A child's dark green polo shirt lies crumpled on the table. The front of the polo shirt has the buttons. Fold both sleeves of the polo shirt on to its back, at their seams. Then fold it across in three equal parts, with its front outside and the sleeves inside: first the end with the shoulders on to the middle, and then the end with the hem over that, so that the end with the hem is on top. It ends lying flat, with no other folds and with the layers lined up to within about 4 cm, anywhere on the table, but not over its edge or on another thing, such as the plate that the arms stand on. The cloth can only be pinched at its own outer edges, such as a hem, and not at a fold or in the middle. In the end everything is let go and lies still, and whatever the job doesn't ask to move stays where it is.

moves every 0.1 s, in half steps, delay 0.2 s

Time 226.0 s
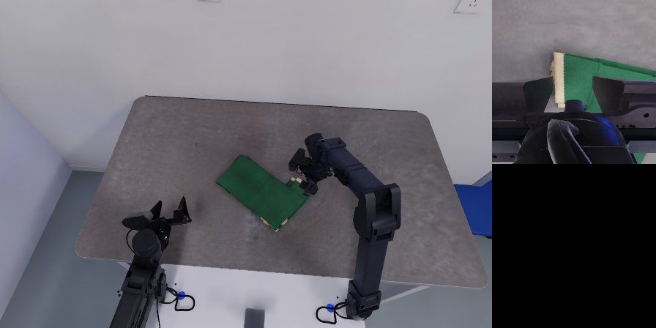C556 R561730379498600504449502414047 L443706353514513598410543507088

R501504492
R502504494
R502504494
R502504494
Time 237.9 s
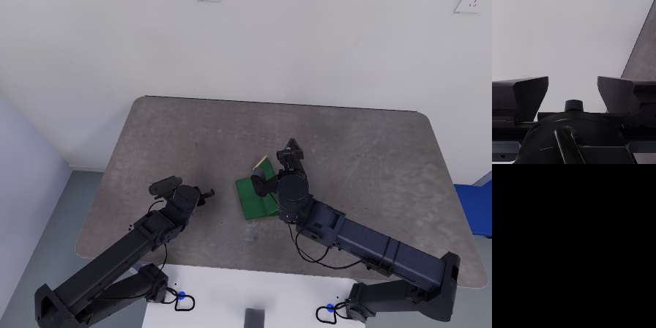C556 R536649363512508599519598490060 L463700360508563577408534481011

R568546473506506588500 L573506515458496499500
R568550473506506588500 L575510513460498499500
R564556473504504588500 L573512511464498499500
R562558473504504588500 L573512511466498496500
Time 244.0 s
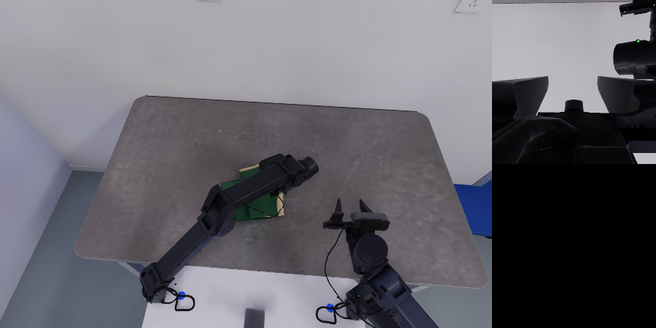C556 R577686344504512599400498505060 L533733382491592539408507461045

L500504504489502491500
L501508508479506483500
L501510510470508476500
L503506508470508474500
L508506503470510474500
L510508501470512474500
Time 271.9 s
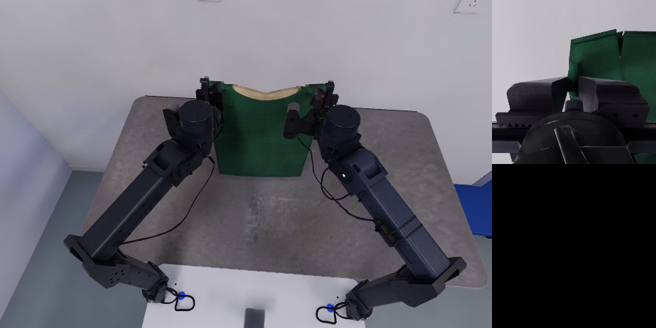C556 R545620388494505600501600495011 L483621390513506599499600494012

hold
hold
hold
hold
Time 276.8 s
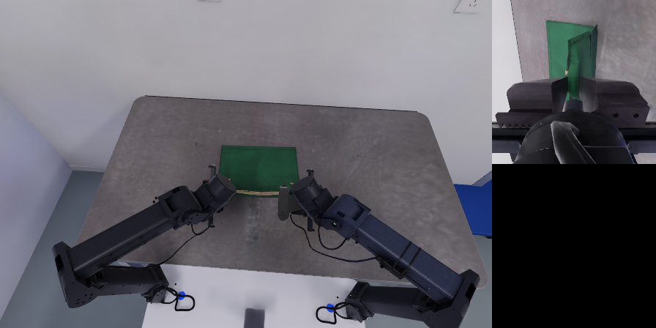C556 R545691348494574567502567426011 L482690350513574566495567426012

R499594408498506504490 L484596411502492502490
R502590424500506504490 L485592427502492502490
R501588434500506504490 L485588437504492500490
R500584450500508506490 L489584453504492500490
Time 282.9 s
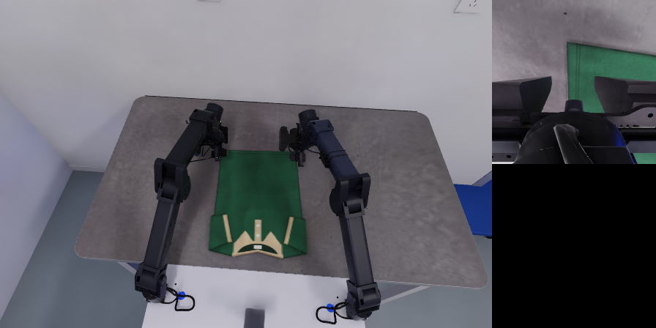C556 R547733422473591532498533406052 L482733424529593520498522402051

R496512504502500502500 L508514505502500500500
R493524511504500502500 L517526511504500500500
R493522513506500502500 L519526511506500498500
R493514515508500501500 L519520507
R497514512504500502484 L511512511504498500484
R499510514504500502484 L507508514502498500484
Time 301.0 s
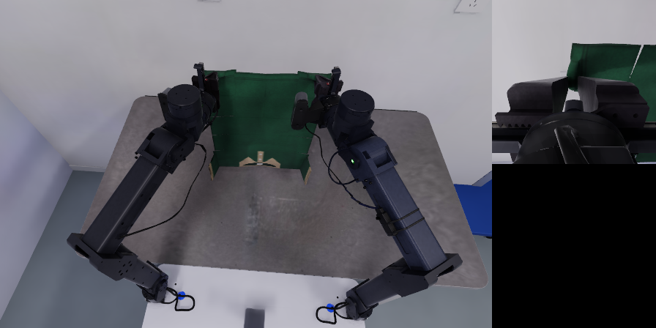C556 R546615394482503598502600497011 L482616396524504597500600495011

R502506632518500499490 L508502634518502501490
R499504622516498499490 L511502620518502501490
R498506578508498499490 L507504576510502499490
R499518542 L505512540
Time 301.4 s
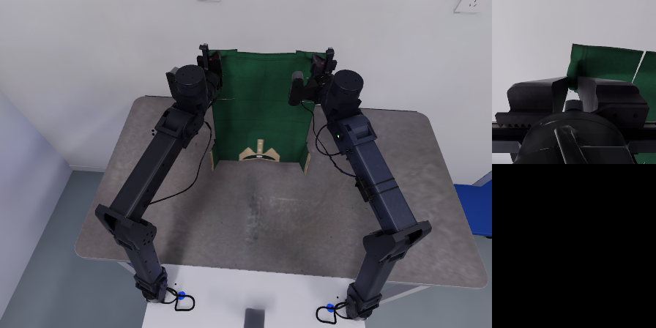C556 R546616417483493598502600507011 L483617420523495597500600505011

R495556492478498500490 L503550492480502501490
R495588460460500501490 L501586460460502501490
R494630422434500503490 L500632424434500503490
R493654398422500504490 L499656400420498502490
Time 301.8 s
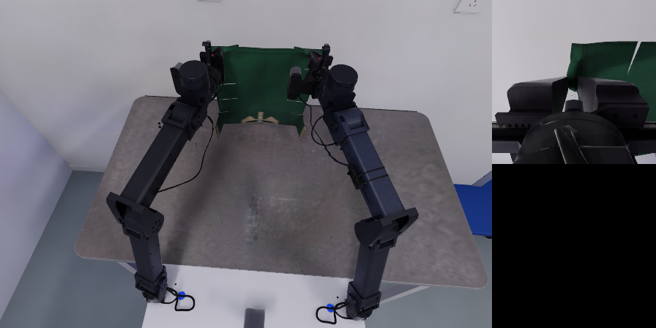C556 R547622423482499598502600501011 L483623425524499597499600501011

R495660374420500504490 L495662374418498502490
R494654358422502504490 L492656358422496504490
R495638350434502503490 L489640350434496503490
R495630348444502502490 L487630351444494504490
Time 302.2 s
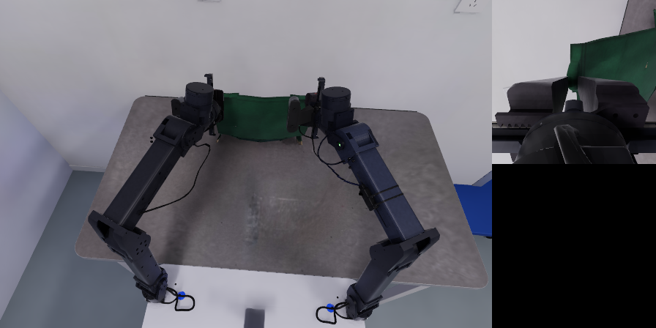C556 R546648401481542589501590457011 L483648403525543587497590456011

R495622350458502501490 L487622353460494503490
R495616354470502502490 L487616355472494502490
R496606358482502501490 L486608363484494501490
R496602362490504503490 L486604367490494501490
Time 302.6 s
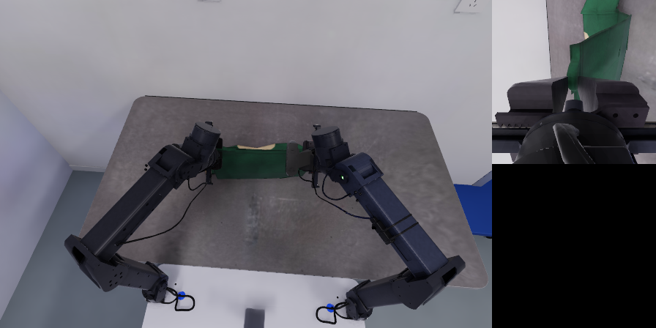C556 R545672371481569570501572430011 L482672373525569568496571430011

R497600372496504502490 L487602375494492500490
R497598382496504502490 L487600383496490500490
R498600394 L486602397498490502490
R499602404 L483604407500490502490
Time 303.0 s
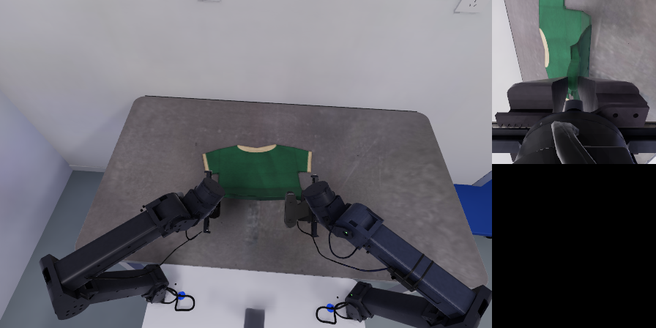C556 R544692344481573565501567426011 L482692346525574563494566425011

R500600418500506502490 L484602421502490500490
R501596430502506504490 L485598433504490500490
R500592444502506504490 L488592449504492498490
R501590456500506504490 L489590459504492498490
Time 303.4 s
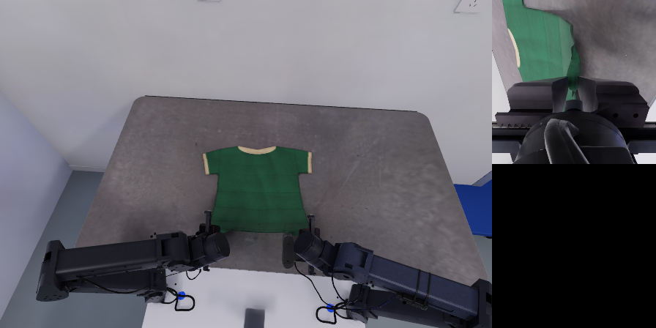C556 R544713325481574565502566425011 L480712327524574563494565425011

R500552478500506504490 L493552480502492498490
R500514494502504504490 L494516496502494498490
L494500504
L490500505
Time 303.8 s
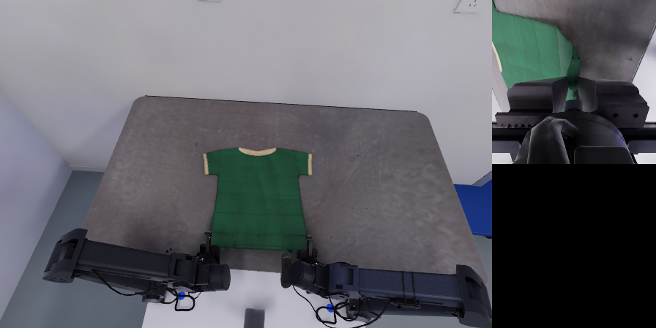C556 R544726318481574565500566425011 L480726320523574563496566425011

R504502500 L488502503
R504502500 L488502503
R504502500 L490502503
L494502502
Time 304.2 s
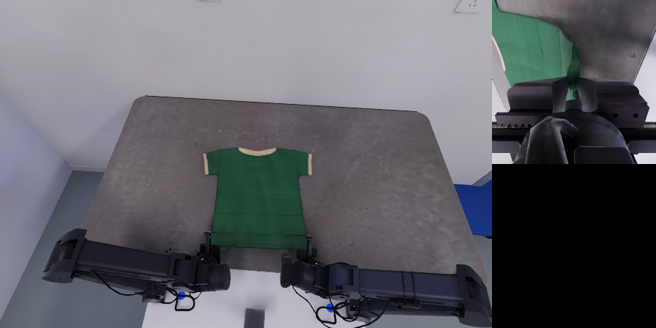C556 R543726318481573566499567426011 L480725320524573564498566425011

hold
hold
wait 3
R500500500500500500532 L500500500500500500531
R500500500500500500532 L500500500500500500531
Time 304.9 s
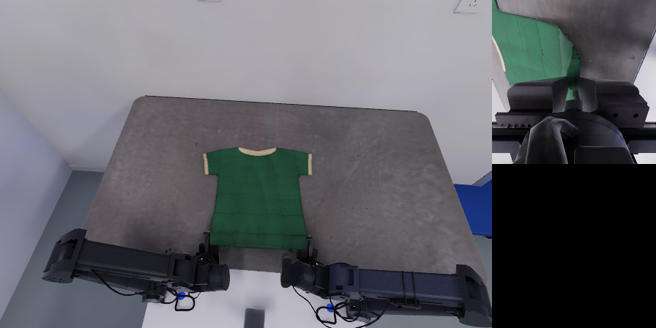C556 R544726318481573566499567426011 L479726320522573565497567425011

R500500500500500500524 L500500500500500500523
R500500500500500500505 L500500500500500500505
hold
hold
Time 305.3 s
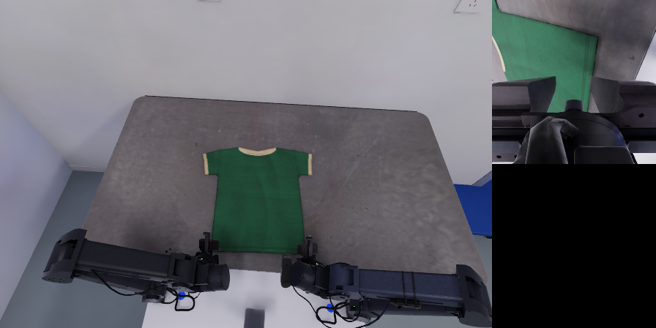C556 R544726318481573566499567426042 L479726320522573565497567425041

hold
R500482494490500501508 L500482494490500501509
R499464488480500501508 L501462488480500501509
R499440484466500500505 L501442482466502500505
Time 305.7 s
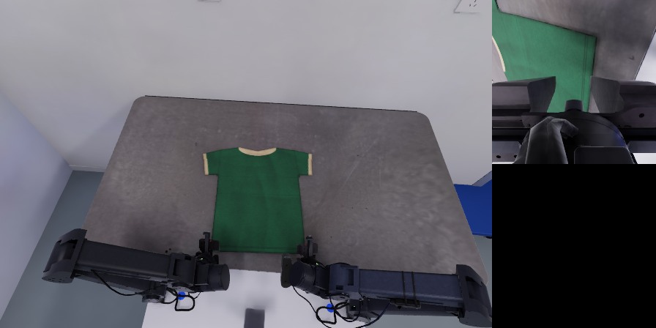C556 R544726318482573565500567425043 L479725320522573564497566425043

R503432482458500499500 L496432478456502503500
R516458527458516507500 L488456523469520516500
R531490570461532511500 L477488568484538525500
R536506606473544518500 L475506604494556532500
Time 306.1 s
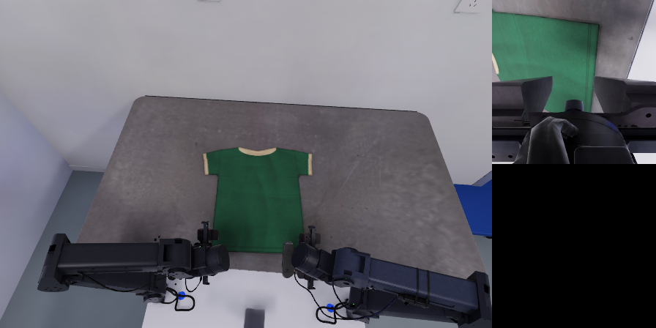C556 R544714318481584551493551414050 L479713320522584550499551414049

R529508622486550523500 L485504619500568530500
R528510634494554523500 L487506629504574530500
R528508638496556524500 L485508631506574530500
R530510638496560524500 L486508635508572531500
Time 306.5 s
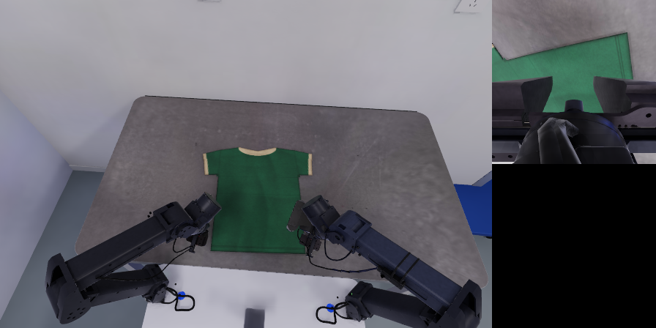C556 R552715338489590541460534415050 L472715340514592538465540415049

R530512638496562524500 L484510636508570531500
R530518638496562524500 L484512638508570531500
R532520638496564524500 L482514638506568532500
R532524636496566524500 L482520640506568534500
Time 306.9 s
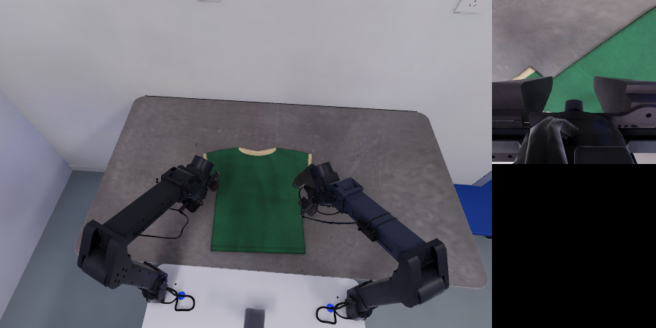C556 R559718365494591542426524438050 L467718366509594533427529438049

R532528634494568525500 L480524638506568534500
R526544614492560523500 L483540620506562532500
R523560595491554521500 L483552601506556530500
R515564563491540517500 L493554575506542522500
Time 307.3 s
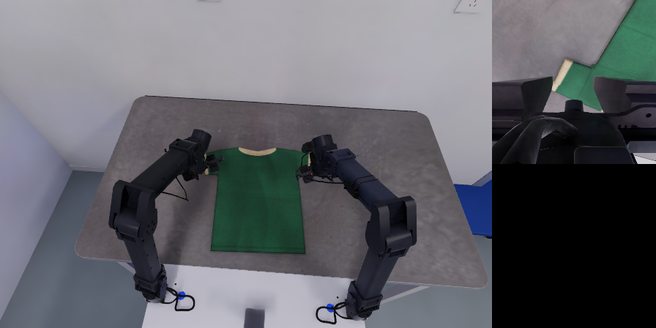C556 R565723392500591541404511475050 L462723391503595531404512474049

R509558543495528512500 L496548558505530514500
R504532524497514508500 L503524536506516506500
R501514512500506504500 L504508522506506502500
R500504504 L505498514
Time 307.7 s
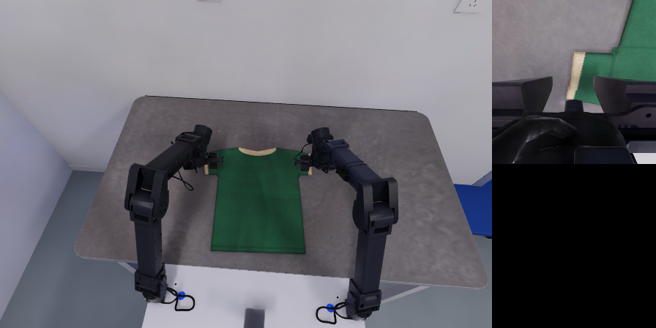C556 R568733403501593537400502498050 L460734403498595531400499498049

R500504502 L507500510
R500504502 L507500510
R500504502 L507500510
R500504502 L507500508
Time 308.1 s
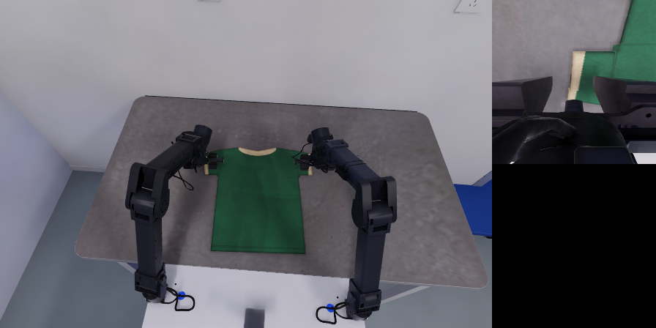C556 R568734404501593537400501500050 L459734404498595532400498500049

L504500504
L504500502
hold
hold
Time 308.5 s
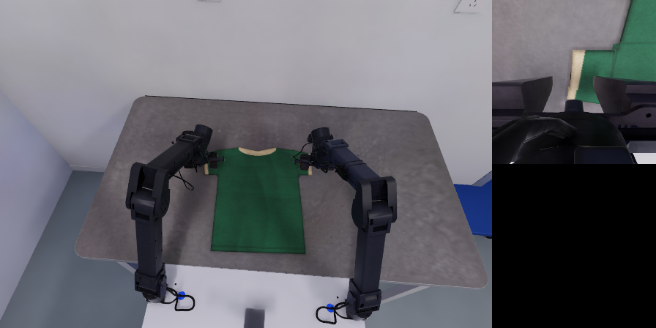C556 R568734404501593537400501500050 L460734405498594533400498500049

hold
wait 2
R498512504 L502512506
R497522508 L503524512
R497528512 L503530514
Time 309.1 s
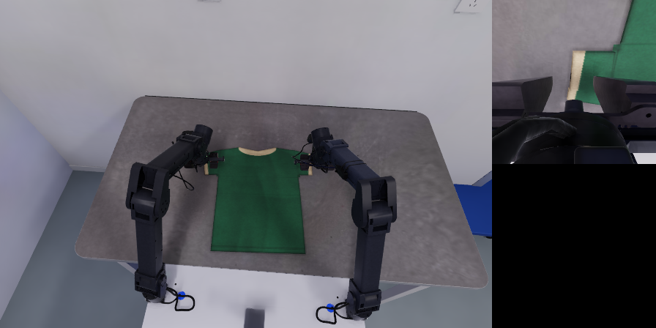C556 R568735405501593537400501500050 L460735405499594533400499500049

R497528512 L501528516
R497522512 L501520514
R497514510 L499516510
R499508508 L498508506
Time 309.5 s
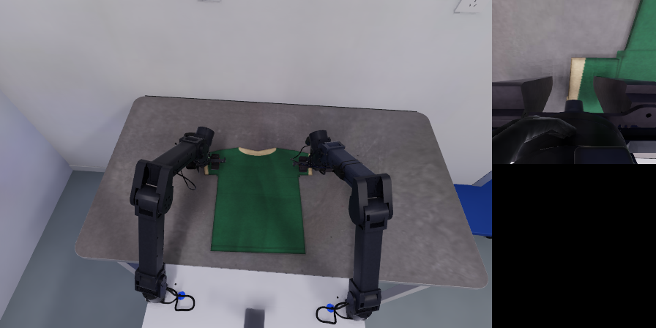C556 R568740406501593536400501500050 L461740407499594533400499500049

R500506506 L496506506
R502506506 L496506504
R502506506 L496506504
R502506504 L496506504
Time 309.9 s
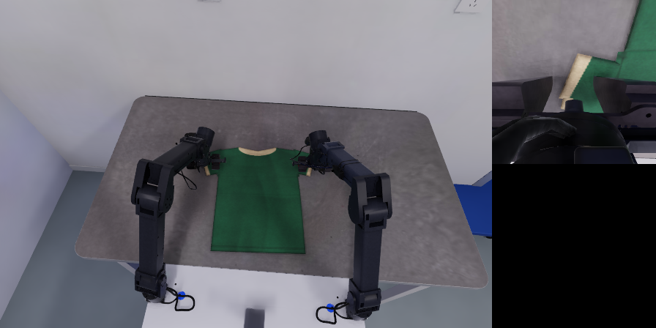C556 R567741406500593536400500500050 L461740408499594533400499500049

R502506504 L496506504
R502506504 L496504504
R502506504 L496504504
R502506504 L496506504
R502506504 L496504504
R502506504 L496504504
R502506502 L496506502
R502500502500500498460 L496498502500500500460
R502494502500500498460 L496492502500500500460
R510496501500502496464 L488494501500498504464
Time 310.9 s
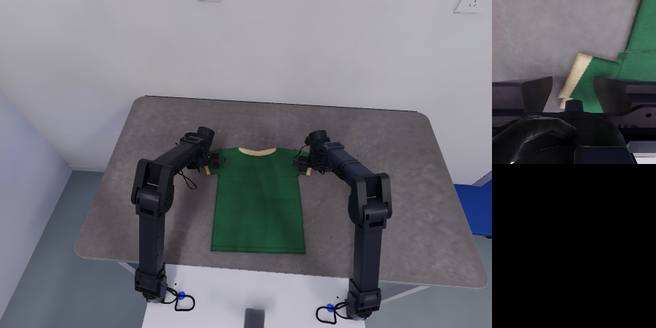C556 R567741407499593537400499499043 L462740408500594533400500500042

R506500498498500498483 L490496497498498504484
R500498496498500500489 L496496496498500502488
R500498496498500500489 L498496494498500502488
R500498496498500500489 L498496494498500502488
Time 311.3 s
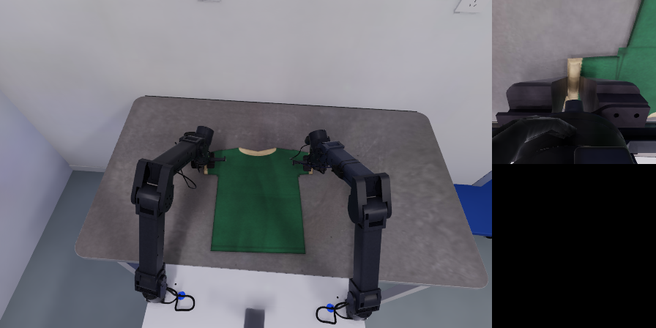C556 R568740407500593537400500500012 L461740409500594534400500500012

R500498496 L498498494
L498498496
hold
hold
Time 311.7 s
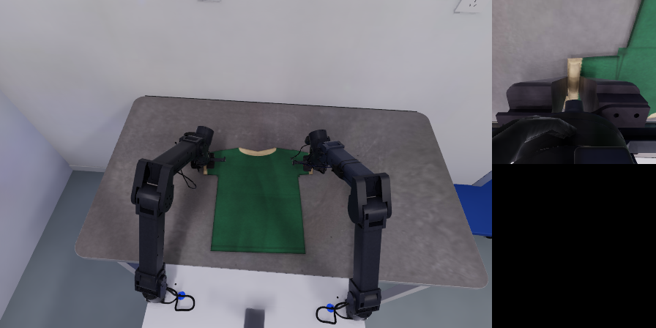C556 R568740407500593537400501500012 L461740408499595533400500499012

hold
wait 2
R499494480 L501492480
R499488460 L499486460
R498496450 L501498452
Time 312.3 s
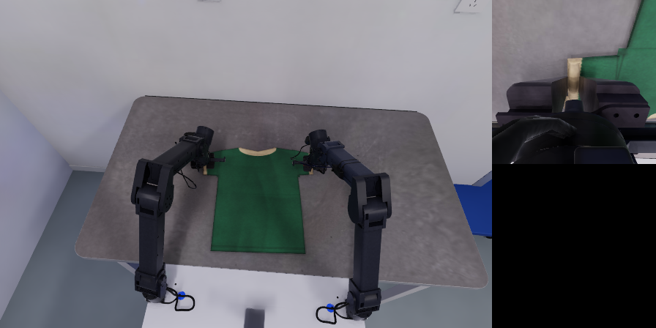C556 R568740406500593536400501500012 L461740407499595533400499500012

R495506456 L501514454
R496506476 L504494472500498504490
R497502492 L507466491501496510490
L516444499501490520490
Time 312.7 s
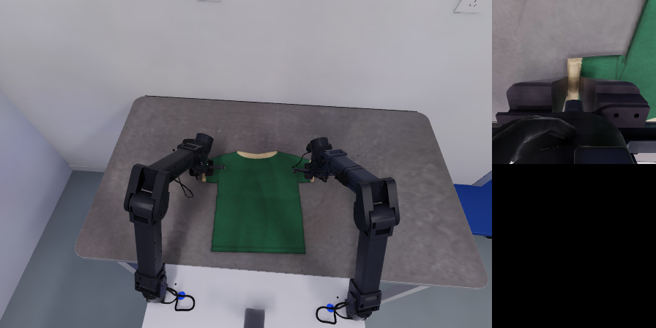C556 R568740398500593536400500500012 L460739399498595532400498500012

L522440496500486530490
L532448494498484534490
L535462489495482536490
L543476489495482536490
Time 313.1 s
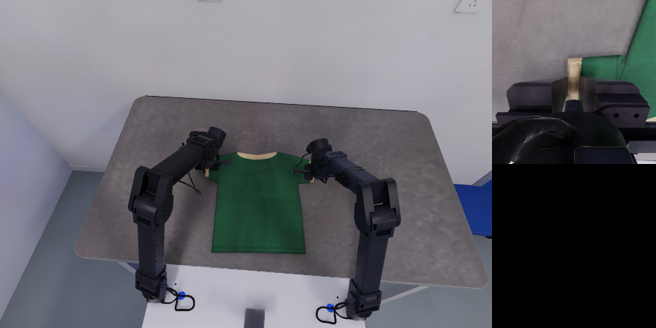C556 R568741397500593537400500500012 L466727400484592535401485496012

L549484486497482538490
L551500486497482536490
L549510488496482534490
L543520489512482531490
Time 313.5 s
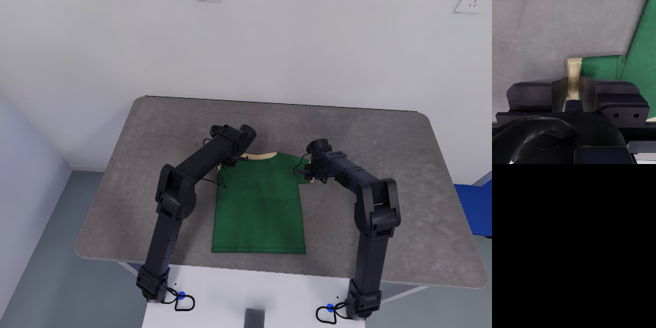C556 R568741397500593537400501500012 L479721400459585533409461488012

L537524485528482530490
L528514494517494511519
L514506499495502492519
L502498504483512465514
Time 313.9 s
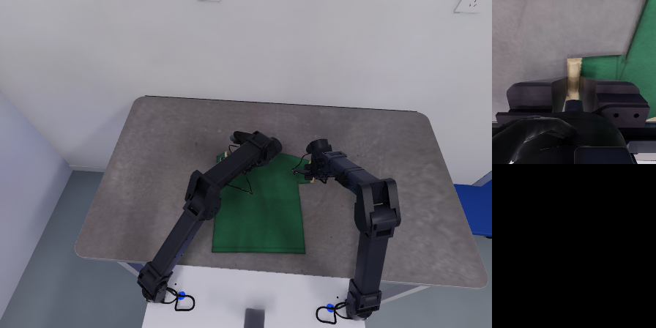C556 R567741397500593537400501500012 L488725399445575537416450478014

L502496502478520447500
R498480500500502494490 L500516506487526435500
R494460500501504488490 L494544504495528434500
R486440505502510478490 L487564509500526438491
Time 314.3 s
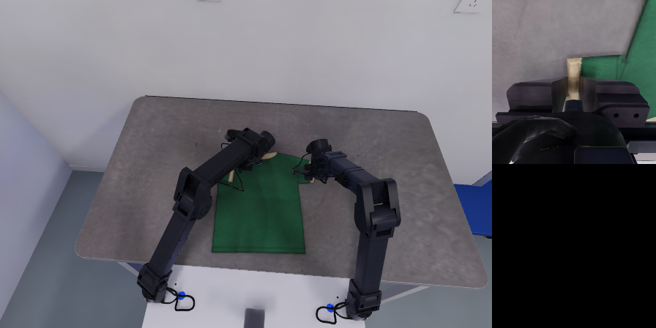C556 R567740397501593536400501500012 L488724398466588532406468488029

R479428510504514472490 L485562513504524442491
R468436506504516466490 L489546513505518458489
R464452503501518464490 L497532510504514474493
R456468501501520462490 L505514508503508486500
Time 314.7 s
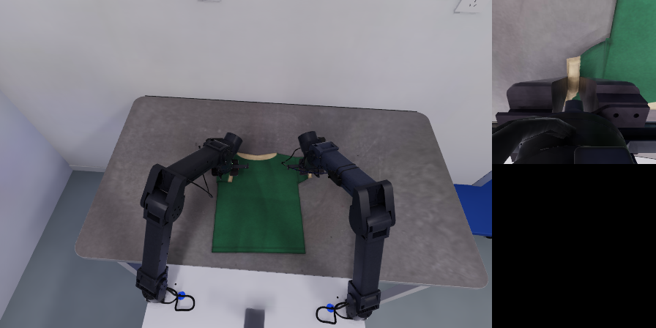C556 R561728397518591536402518504011 L482737397507595532400507501018

R452474501501520462490 L504504504502504494500
R450490500501520464490
R450502500502518466490
R456512499516518469490
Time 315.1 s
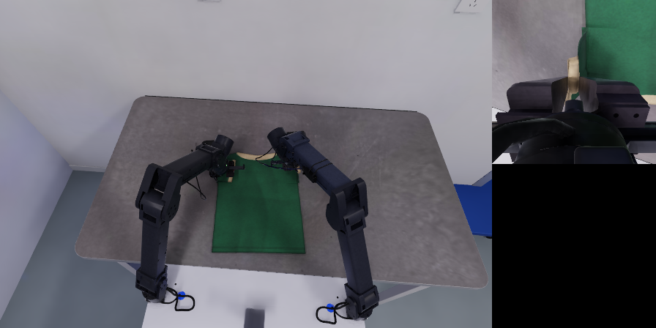C556 R551723398539586534408537511011 L482739398513594533401512504015

R460518497526516472490
R472506506520508493520
R487498509507498510520
R497492512495488536514 L502482500500500500515
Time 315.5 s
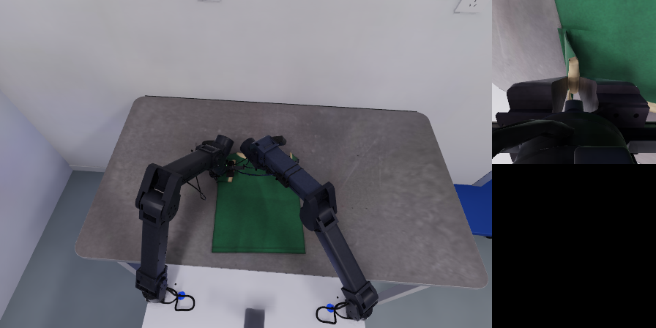C556 R540726397555575536417551520013 L482739398514594533401513505015

R493486515488480555500 L504464500500498502515
R491482519494476557517 L504458500501498508524
R493484517502476550517 L500466498499496514517
R489488515506482560508 L496470496497488514509
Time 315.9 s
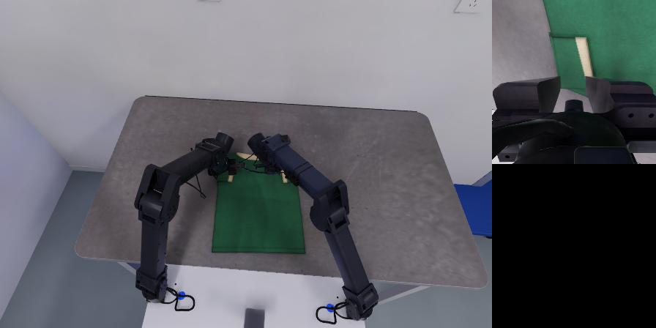C556 R539726396534588533406532512033 L483735399514593533401513505033

R489482519507488572500 L494468498497478512500
R498482528503516570500 L494476504488460497500
R500484534497538562500 L495484510481444483500
R500492532488556551500 L493494515476432472500
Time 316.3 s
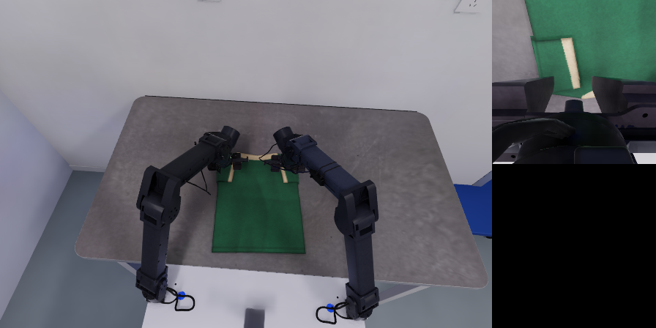C556 R539725396495594533400493505046 L484727400506594534400507497045

R504492534483566543500 L493496517474428468500
R511496535481570536500 L497498520471428464500
R513498535478572532500 L497500520471428464500
R515500537476572532500 L498502522471428464500
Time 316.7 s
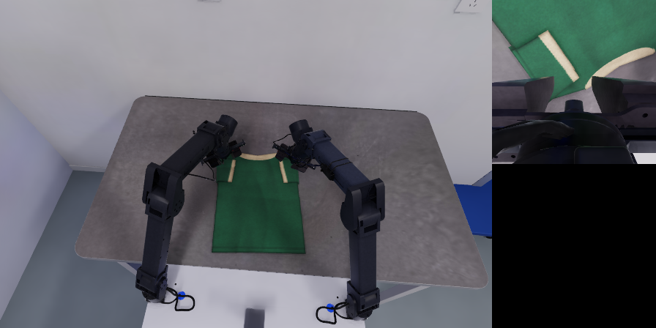C556 R540723401477592530415465540046 L484724404511596525413521457045

R515500539476572532500 L500502524471428464500
R515500543476572532500 L500504530471428464500
R513500547476572532500 L500506534471428464500
R508520554480566532500 L505526540474434468500
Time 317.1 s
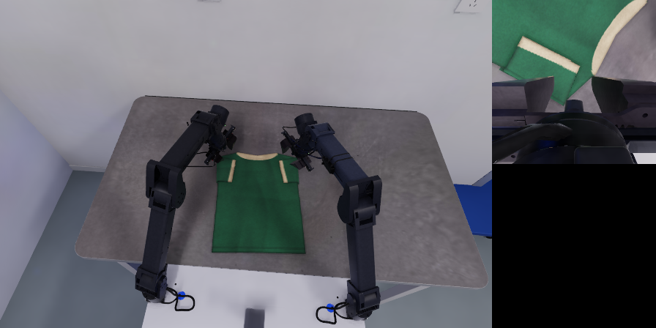C556 R542723407471592528449461577046 L484722410524595519447529420045

R504542558482560531500 L511546545474440472500
R502552554490544523500 L515558539481456481500
R499548548495530514500 L512558531485470487500
R500524532501516508500 L507534518492484495500
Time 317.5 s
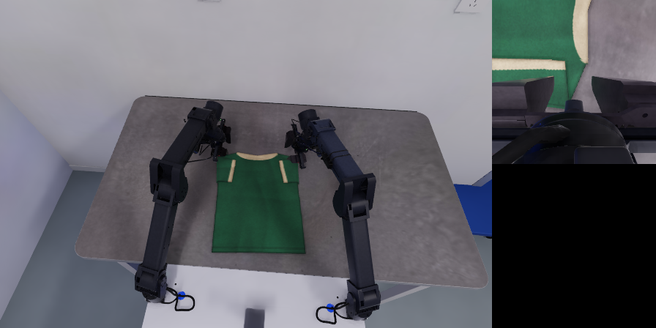C556 R542728416465590527489467594046 L485727419536592518487524404045

R503506518502508504500 L500518506496492498500
R507498514 L498508498
R507500512 L498506496
R507500510 L498504496
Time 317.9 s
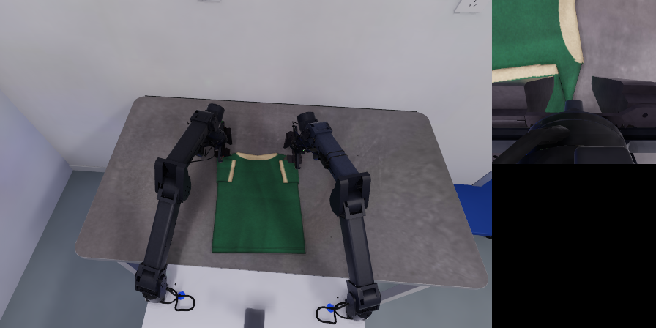C556 R541733419463589528500469595046 L487732422538591518497521402045

R507502510 L498504496
R507504508 L498504496
R504502506 L498504496
R502500504 L498504498
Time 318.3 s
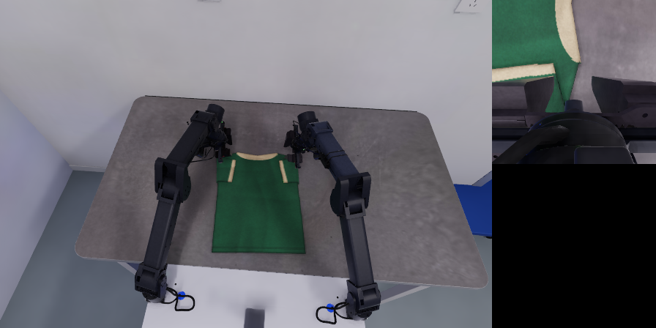C556 R542733420463588529501469595046 L487733422538591518498520402045

hold
hold
hold
hold
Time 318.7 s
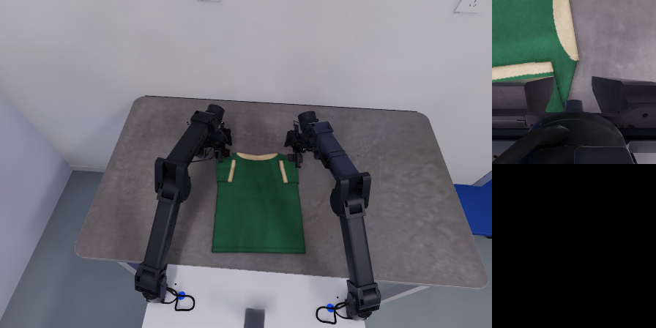C556 R542733421464588530501468595046 L487733422537591517498519402045

R494514504502500500500 L504516506
R489528511506500502500 L509530509
R487530511 L511536509
R485520511 L511530507
R491512511504498502487 L507520508500500500487
R495516508502498500487 L503516510500500500487
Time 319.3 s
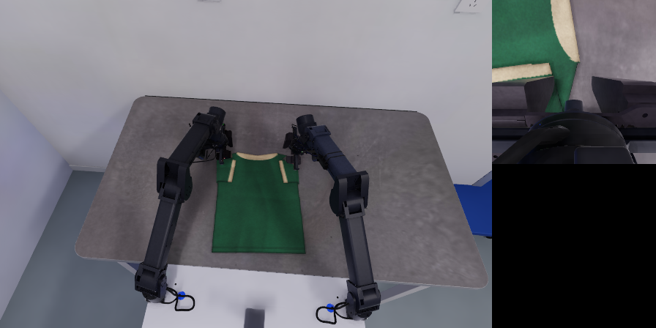C556 R541737422463587532501466594046 L487737423537591517498519402045

R496520506500498500481 L503516510500500500480
R500524506498498500487 L500518506500500500486
R502524502498500498473 L500516504500500500473
R504522498498500498479 L500516504500500500479
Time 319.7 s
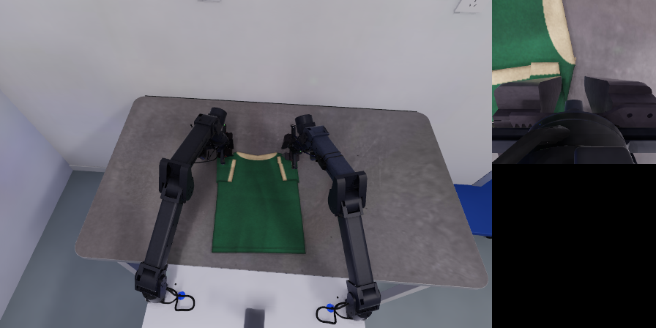C556 R540738425462586534502463593022 L488739425537591518499520402021

R504520496498500496489 L498516502498500502487
R506518496496500496489 L498514500498500502487
R506518494496500496489 L496514498498500502487
R505518492 L496514498
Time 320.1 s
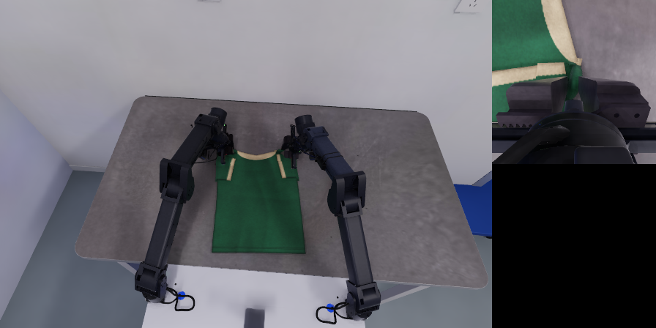C556 R539739426461585535502463593012 L489740425538591518499520402013

R506518494 L496514498
R506518494 L496512498
R506518494496500496490 L496512498
R506516494 L496512498
